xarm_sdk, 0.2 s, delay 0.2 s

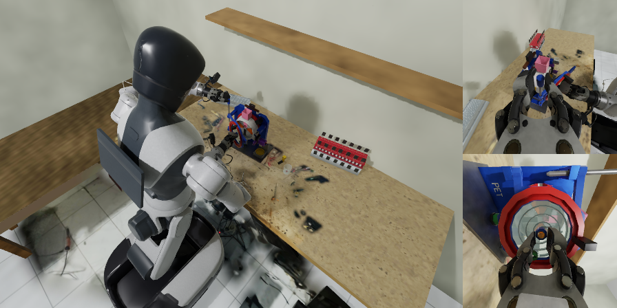R 461 46 165, 99 13 1, -1 0 100, 22. L 515 151 349, 44 -88 -17, -90 -44 1, 15. Camera -269 -590 1164, 47 43 -77, 67 -74 0
right.set_servo_cartesian([461.4, 45.7, 164.6, 89.2, 0.1, 97.3])
right.set_gripper_position(156)
left.set_servo_cartesian([515.1, 150.7, 349.0, 178.0, -79.9, -61.7])
left.set_gripper_position(104)

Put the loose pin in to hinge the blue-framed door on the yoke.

right.set_servo_cartesian([461.4, 45.7, 164.5, 89.2, 0.2, 97.3])
right.set_gripper_position(0)
left.set_servo_cartesian([515.0, 150.8, 325.2, 177.5, -80.1, -61.2])
left.set_gripper_position(0)
